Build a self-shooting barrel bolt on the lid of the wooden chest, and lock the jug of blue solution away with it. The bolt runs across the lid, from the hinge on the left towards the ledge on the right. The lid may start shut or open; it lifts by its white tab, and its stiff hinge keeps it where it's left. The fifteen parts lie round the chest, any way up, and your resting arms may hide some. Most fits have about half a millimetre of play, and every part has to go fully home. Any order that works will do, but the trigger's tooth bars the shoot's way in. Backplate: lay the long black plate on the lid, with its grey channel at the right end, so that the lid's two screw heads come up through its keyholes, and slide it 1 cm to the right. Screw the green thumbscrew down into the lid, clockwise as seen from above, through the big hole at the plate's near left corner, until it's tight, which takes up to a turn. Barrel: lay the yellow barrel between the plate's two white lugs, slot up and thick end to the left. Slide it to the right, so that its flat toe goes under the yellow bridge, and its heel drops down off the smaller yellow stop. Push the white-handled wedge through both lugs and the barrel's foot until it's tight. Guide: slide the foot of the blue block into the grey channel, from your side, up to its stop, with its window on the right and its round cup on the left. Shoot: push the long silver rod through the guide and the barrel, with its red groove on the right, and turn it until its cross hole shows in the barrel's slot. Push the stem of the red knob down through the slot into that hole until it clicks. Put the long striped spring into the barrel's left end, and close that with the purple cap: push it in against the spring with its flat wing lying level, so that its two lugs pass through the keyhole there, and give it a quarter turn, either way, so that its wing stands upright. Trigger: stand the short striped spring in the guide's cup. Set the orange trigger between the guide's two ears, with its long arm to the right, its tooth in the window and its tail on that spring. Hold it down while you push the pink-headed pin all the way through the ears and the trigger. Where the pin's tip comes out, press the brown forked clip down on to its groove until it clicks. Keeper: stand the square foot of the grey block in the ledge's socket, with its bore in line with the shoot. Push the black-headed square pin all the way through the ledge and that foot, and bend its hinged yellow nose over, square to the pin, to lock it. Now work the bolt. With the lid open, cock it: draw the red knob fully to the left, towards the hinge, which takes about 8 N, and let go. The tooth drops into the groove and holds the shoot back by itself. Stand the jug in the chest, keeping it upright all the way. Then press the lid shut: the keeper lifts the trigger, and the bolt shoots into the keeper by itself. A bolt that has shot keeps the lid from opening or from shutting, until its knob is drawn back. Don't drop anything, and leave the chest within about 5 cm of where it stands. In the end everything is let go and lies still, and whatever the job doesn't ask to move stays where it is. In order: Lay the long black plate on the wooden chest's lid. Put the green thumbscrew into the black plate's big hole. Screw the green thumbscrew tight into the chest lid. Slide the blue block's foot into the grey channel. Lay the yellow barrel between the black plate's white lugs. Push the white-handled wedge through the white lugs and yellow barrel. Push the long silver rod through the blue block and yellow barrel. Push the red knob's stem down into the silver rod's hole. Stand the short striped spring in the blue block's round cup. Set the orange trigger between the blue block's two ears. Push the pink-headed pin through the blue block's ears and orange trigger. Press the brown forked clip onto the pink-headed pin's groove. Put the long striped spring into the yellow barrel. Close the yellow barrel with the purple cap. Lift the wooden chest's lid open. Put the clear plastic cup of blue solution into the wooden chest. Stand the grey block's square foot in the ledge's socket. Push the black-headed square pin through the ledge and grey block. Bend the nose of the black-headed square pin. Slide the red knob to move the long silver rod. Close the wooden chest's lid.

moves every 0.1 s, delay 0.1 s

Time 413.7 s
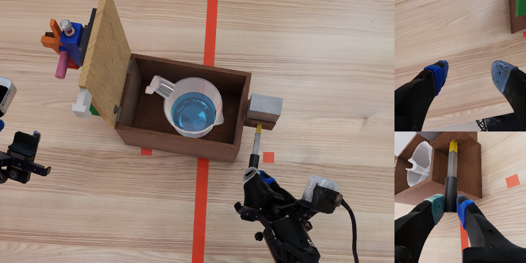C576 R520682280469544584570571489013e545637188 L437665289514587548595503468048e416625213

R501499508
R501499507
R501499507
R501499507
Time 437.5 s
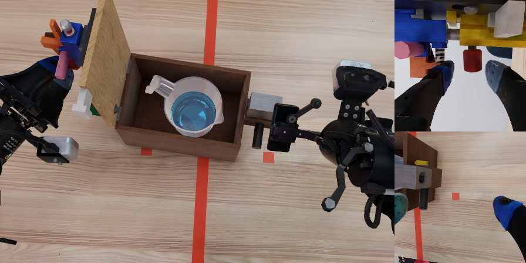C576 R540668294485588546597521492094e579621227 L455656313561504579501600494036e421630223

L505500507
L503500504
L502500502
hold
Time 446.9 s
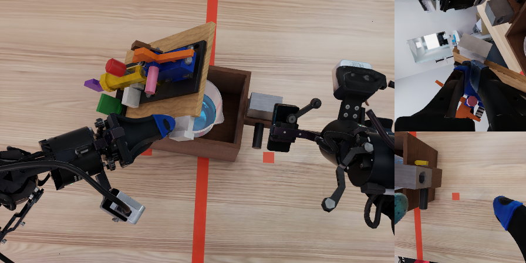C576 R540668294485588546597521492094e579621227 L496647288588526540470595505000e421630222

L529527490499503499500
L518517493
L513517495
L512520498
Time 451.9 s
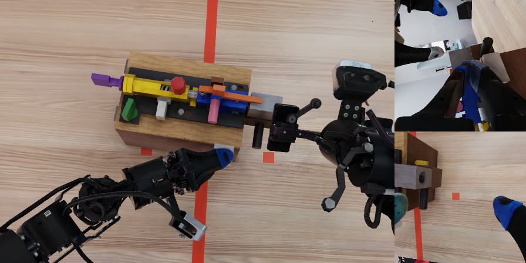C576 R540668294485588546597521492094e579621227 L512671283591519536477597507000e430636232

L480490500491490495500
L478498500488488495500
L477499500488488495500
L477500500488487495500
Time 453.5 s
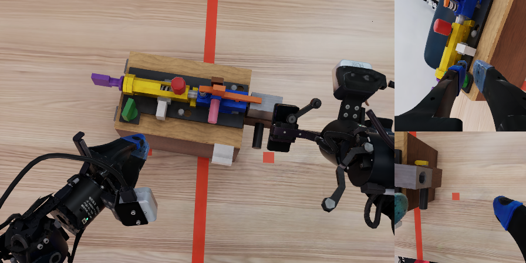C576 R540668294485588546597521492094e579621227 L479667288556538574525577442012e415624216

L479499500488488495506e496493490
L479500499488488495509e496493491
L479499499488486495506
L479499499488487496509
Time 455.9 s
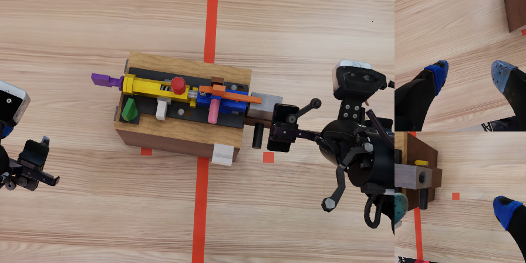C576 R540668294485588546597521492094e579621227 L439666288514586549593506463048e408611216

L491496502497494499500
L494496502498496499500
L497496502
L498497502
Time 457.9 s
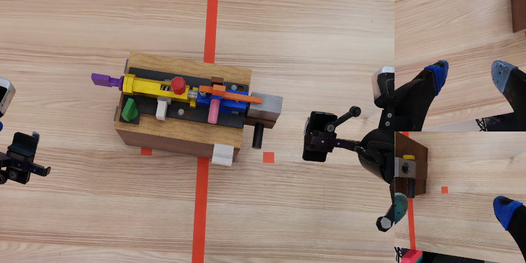C576 R550663289484588546597522492094e584616219 L436665289512587547595503469048e408611217

R509496497e498505493
R506498496
R504499495
R506498497
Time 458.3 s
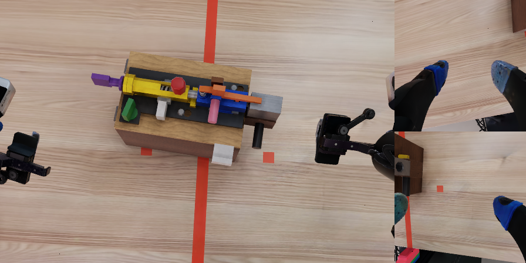C576 R553662288484587546597522492094e584616216 L436665289512587547595503469048e408611217

R505498499
R503499499e498504498
Re497505499
hold
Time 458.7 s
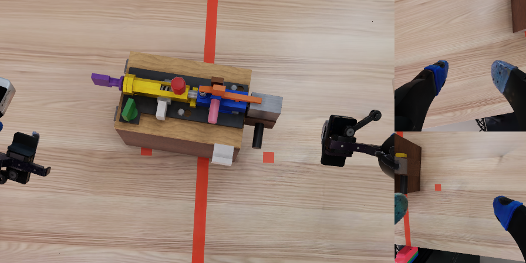C576 R555661288485588546597521492094e584615215 L436665289512587547595503469048e408611217

hold
hold
hold
hold
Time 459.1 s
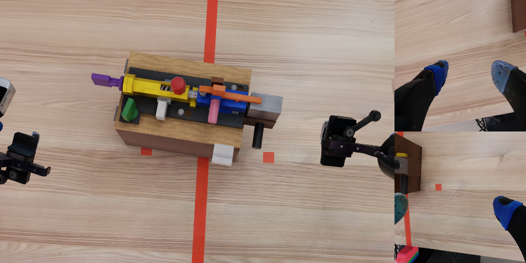C576 R554661288485588546597521492094e584616215 L436665289512587547595503469048e408611217

hold
hold
hold
hold
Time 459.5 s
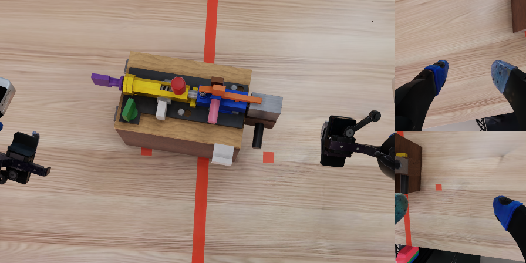C576 R554661288485588546597521492094e584616215 L436665289512587547595503469048e408611217

hold
hold
hold
hold
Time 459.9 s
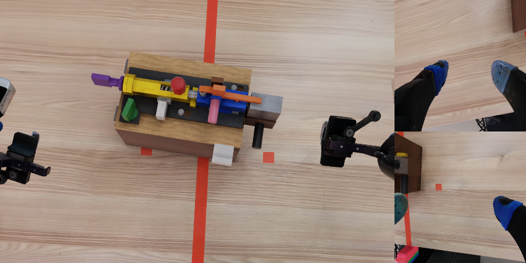C576 R554661288485588546597521492094e584616215 L436665289512587547595503469048e408611217

hold
hold
hold
hold
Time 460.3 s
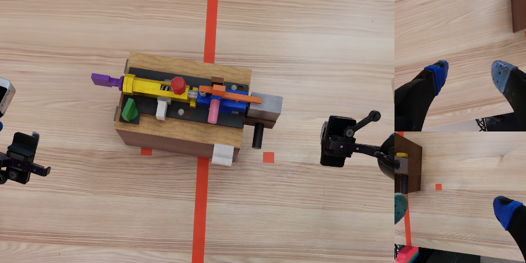C576 R554661288485588546597521492094e584616215 L436665289512587547595503469048e408611217

done
